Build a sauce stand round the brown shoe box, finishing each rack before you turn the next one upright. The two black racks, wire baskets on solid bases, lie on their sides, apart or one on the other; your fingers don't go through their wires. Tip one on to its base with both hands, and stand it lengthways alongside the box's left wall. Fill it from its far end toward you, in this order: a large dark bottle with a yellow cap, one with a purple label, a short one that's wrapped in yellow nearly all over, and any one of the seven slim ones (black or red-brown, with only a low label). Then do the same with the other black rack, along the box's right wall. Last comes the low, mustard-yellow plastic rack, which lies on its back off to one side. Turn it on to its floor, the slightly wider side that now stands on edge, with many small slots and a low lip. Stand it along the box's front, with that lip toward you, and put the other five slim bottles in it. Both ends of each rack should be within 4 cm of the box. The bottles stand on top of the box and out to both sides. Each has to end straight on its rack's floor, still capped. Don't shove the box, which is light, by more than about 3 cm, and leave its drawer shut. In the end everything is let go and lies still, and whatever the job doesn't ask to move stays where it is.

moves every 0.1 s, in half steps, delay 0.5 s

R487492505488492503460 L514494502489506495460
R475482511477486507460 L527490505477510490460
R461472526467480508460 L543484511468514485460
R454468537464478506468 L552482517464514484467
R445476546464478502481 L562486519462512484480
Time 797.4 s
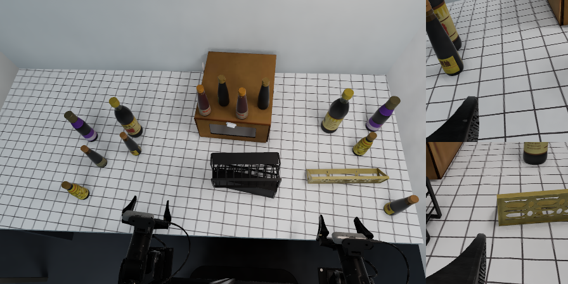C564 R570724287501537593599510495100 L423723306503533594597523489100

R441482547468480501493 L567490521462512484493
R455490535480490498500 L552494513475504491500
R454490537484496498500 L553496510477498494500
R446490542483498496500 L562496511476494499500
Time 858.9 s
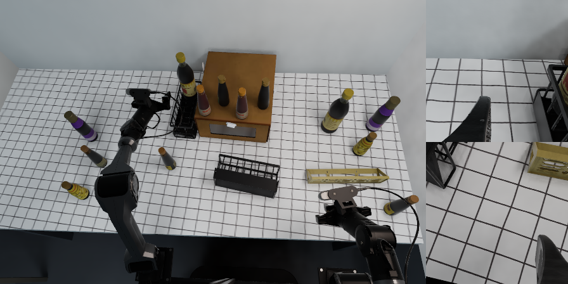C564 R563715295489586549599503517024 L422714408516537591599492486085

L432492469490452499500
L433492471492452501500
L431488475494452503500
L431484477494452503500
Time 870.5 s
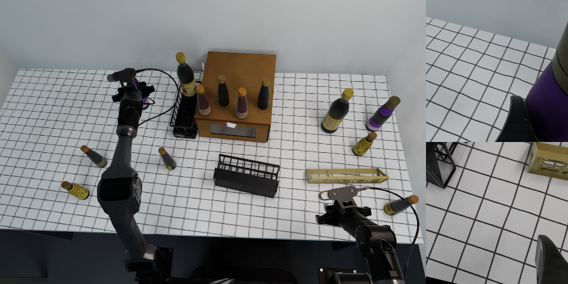C564 R563715295489586549599503517024 L407699407477556580597506524046

L601494521507542491490
L572494516507528489490
L564492515509524489490
L558490514509522487490
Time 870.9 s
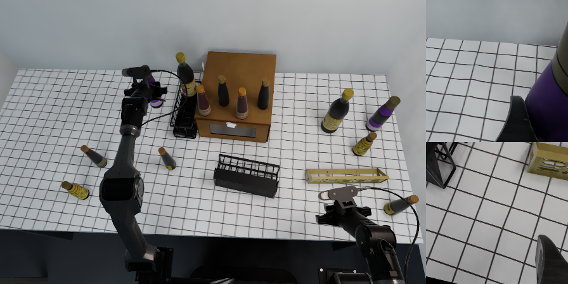C564 R563715295489586549599503517024 L422698408497557582600506499046

L556490516511524489490
L546488515509518487490
L538492514509512487490
L534496512509508487490
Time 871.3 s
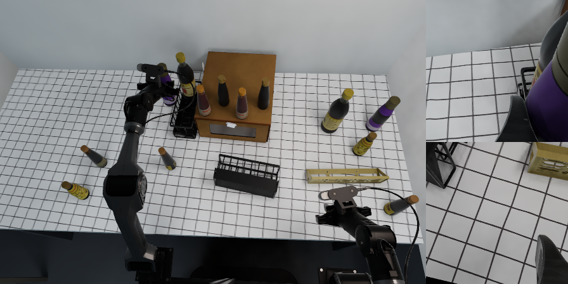C564 R563715295489586549599503517024 L436699409516558580597506477046

L529496511509506487490
L527498511507506487490
L525500511507504487490
L523504512505504487490
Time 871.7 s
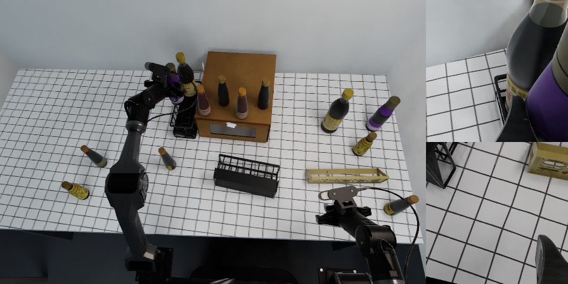C564 R563715295489586549599503517024 L442700410527556578593506464046

L523504512504504485490
L519500510504500485490
L515498508502498486490
L509496509503496488490
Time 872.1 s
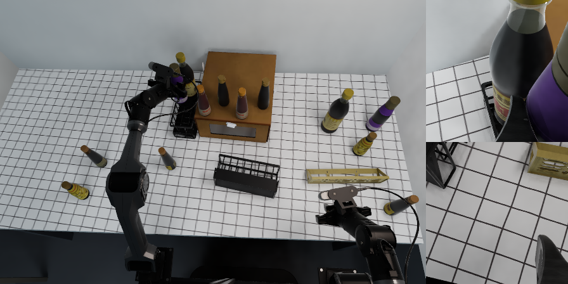C564 R563715295489586549599503517024 L446700410532555577590506458046

L507494509503494488490
L507494509503494488490
L507494509503494488490
L507494509503496490490
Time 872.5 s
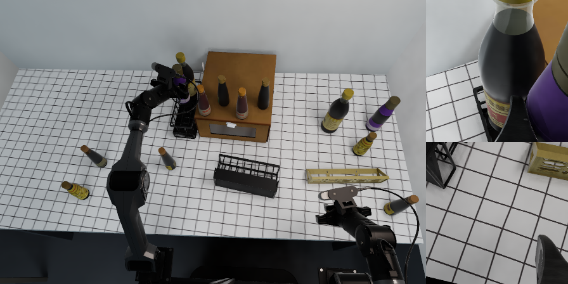C564 R563715295489586549599503517024 L448702410536554576589506454046

L503496508501496492490
L500498504
hold
L500496500
